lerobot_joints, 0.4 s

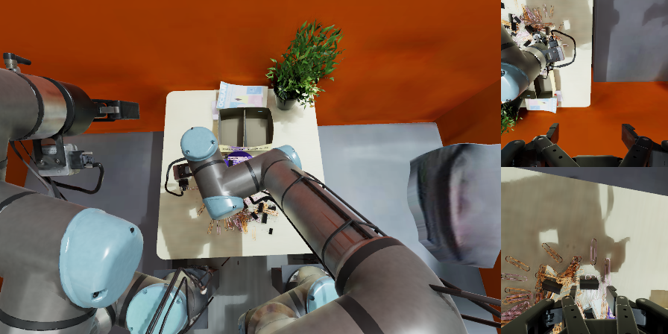R joints 112 -84 130 -136 -90 102, 335 90 45, 0 0 -100, 98 18 0, 45. L joints 72 -126 112 -102 -82 -15, 372 244 423, 47 -1 -88, 2 100 0, 88. Camera 109 -3 871, 31 -3 -95, -4 -100 2
{"right_j1.pos": 112.0, "right_j2.pos": -84.1, "right_j3.pos": 130.0, "right_j4.pos": -135.8, "right_j5.pos": -89.9, "right_j6.pos": 101.7, "right_grip.pos": 52, "left_j1.pos": 71.7, "left_j2.pos": -126.1, "left_j3.pos": 111.6, "left_j4.pos": -102.3, "left_j5.pos": -82.3, "left_j6.pos": -15.4, "left_grip.pos": 100}

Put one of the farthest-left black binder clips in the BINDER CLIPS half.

{"right_j1.pos": 112.4, "right_j2.pos": -80.7, "right_j3.pos": 131.6, "right_j4.pos": -140.8, "right_j5.pos": -89.6, "right_j6.pos": 102.9, "right_grip.pos": 51, "left_j1.pos": 71.7, "left_j2.pos": -126.1, "left_j3.pos": 111.6, "left_j4.pos": -102.3, "left_j5.pos": -82.3, "left_j6.pos": -15.4, "left_grip.pos": 100}
